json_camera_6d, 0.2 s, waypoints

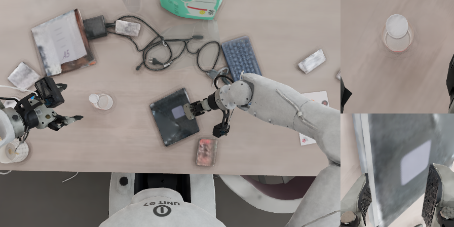R 78 -9 914, -62 26 74, -69 26 -68, 46. L -283 -30 693, 58 -33 74, 50 87 -1, 84. Camera 951, 3 -3 -100
{"right": {"position": [0.078, -0.009, 0.914], "rotation": [0.371, 0.929, -0.013, -0.688, 0.265, -0.676], "gripper": 0.046}, "left": {"position": [-0.283, -0.030, 0.693], "rotation": [0.639, -0.375, -0.671, 0.501, 0.865, -0.006], "gripper": 0.084}}

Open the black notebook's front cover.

{"right": {"position": [0.073, -0.008, 0.913], "rotation": [0.367, 0.930, -0.013, -0.690, 0.263, -0.674], "gripper": 0.045}, "left": {"position": [-0.283, -0.030, 0.693], "rotation": [0.639, -0.376, -0.672, 0.502, 0.865, -0.007], "gripper": 0.085}}
